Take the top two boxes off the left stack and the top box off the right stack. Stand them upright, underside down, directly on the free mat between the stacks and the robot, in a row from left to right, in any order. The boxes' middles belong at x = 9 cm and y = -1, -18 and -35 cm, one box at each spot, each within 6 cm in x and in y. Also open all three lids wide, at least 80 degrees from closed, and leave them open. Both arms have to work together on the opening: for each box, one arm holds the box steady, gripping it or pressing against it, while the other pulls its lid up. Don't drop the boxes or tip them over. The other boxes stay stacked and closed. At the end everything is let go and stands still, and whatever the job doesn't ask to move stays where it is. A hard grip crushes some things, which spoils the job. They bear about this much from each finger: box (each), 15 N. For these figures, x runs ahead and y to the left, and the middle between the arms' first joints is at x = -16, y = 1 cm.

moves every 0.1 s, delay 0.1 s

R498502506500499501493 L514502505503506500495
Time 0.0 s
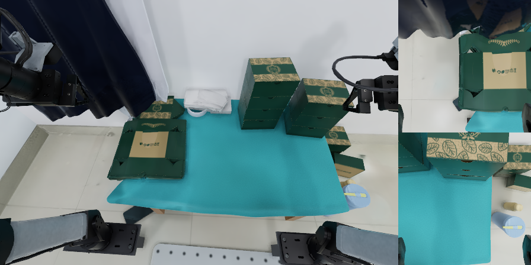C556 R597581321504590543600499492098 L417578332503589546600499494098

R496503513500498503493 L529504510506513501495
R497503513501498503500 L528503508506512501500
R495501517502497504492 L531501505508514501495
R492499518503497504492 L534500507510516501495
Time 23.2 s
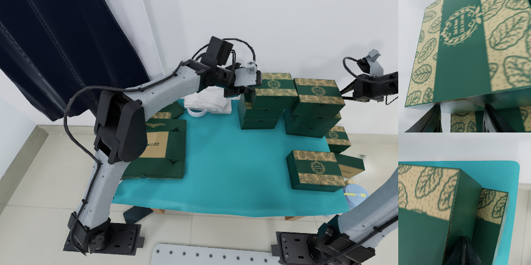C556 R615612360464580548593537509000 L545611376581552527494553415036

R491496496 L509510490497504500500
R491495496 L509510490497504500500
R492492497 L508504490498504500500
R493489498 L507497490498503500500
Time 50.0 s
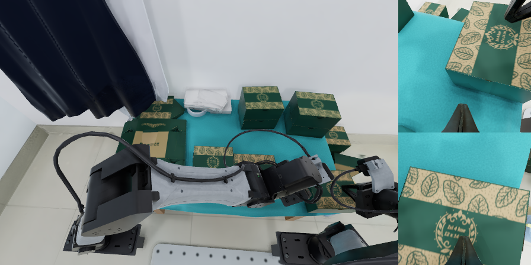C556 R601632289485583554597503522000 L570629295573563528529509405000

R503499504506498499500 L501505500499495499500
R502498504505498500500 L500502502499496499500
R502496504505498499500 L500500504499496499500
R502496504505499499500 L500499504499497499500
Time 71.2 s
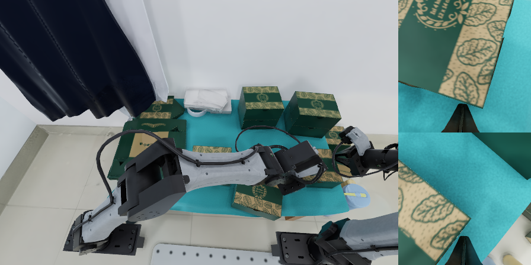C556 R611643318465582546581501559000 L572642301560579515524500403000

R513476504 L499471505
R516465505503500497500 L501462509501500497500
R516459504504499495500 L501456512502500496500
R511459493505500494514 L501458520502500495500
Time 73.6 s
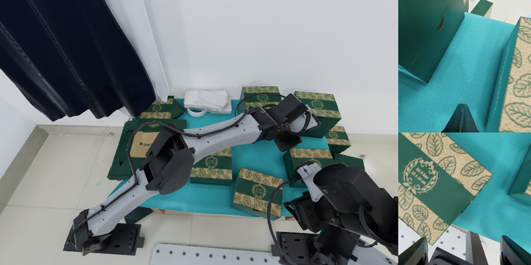C556 R561625280481590538592503539060 L578635334568571520525503403000

R473495498511536503511 L499492504
R469491497513534508511 L498498503
R466489496513530511505 L498500502
R466496493511525511508
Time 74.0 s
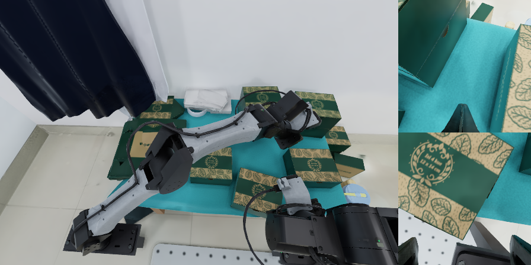C556 R552630273501592540598492517076 L579633335569569521525504403000

R466501492509520511508
R469503492508516510500
R473498495507512511500
R479501500507509510500
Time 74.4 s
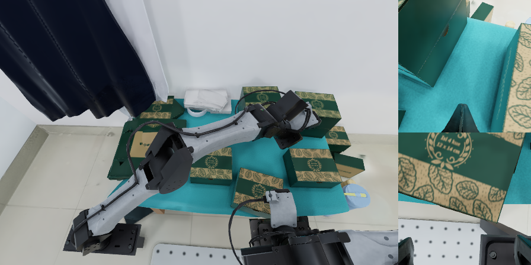C556 R545634267509590544600490500084 L579633335569570521524505403000

R483503504506506509500
R486505506506503507500
R492506507506502504500
R496507508506501502500
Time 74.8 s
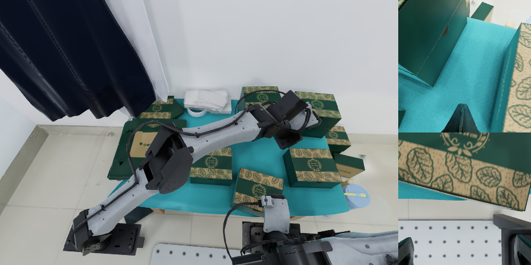C556 R540637266505590544600497494084 L579633335569570520524504403000

R498507508506500501500
R498506508506500501500
R498506508506500501500
R498506508506500501500
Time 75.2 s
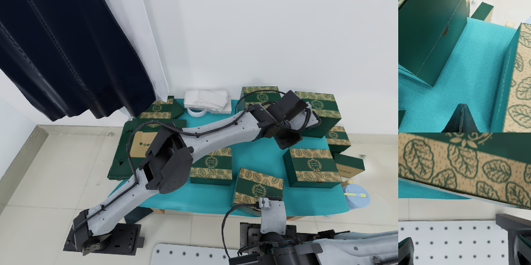C556 R539640266506590544600497493084 L579633335569570520524504403000

R499503508506499501500
R499500508506499501500
R499499508506499501500
R498498508506500502500
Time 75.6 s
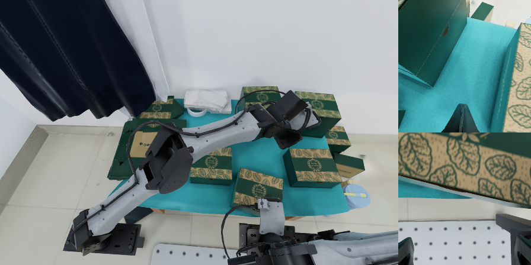C556 R539642265506590544600497493084 L579633335569570520524504403000

R498498508506500502500
R499498509506499502500
R499498508505499501500
R499498506504499501500
R499498503
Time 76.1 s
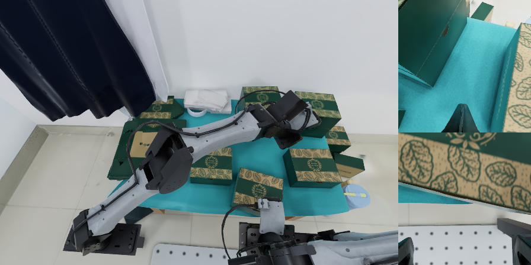C556 R539642267505588547600498493084 L579633335569570520524504403000

R500499502
hold
hold
hold
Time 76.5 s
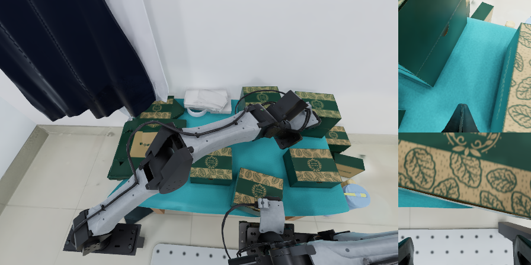C556 R539641268505587549600498493084 L579633335569570520524504403000

hold
R498505503
R497512507
R499513511
R503513514500500496500
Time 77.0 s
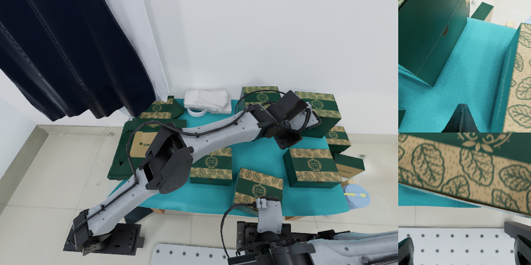C556 R537643268501587549600502494084 L579633335569570520524504403000

R506509516500500495500
R508505517500500495500
R508502518500499496500
R507500519
